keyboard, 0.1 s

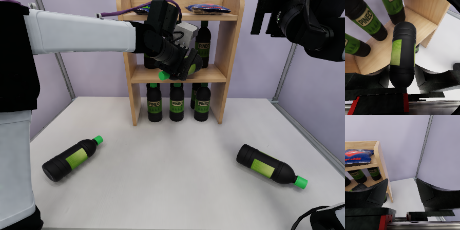R 287 40 538, 24 -15 96, 97 -2 -25, 87. L 20 202 597, 43 44 79, 79 24 -56, 66. Camera 459, 0 54 84, 100 -1 0

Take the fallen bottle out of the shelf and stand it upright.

R> a3 f4 s2 L> a1 r2 s9 k2 q1 l2 x41
